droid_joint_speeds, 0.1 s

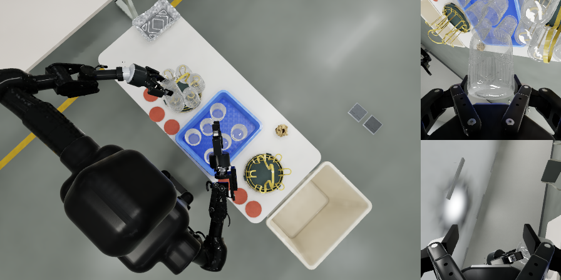R joints 6 -27 56 103 -58 11 28, 361 -27 429, 59 75 31, 26 18 -95, 87. L joints 9 71 -64 -104 92 -7 -29, 339 208 351, 47 -62 -63, 38 78 -49, 69. Camera 211 -150 1388, 9 9 -99, 72 -70 0

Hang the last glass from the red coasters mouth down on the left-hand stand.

[0.00, 0.00, 0.00, 0.00, 0.00, 0.00, 0.00, 0.00, 0.21, 0.14, 0.03, 0.10, 0.32, 0.39, 0.05, 0.38]
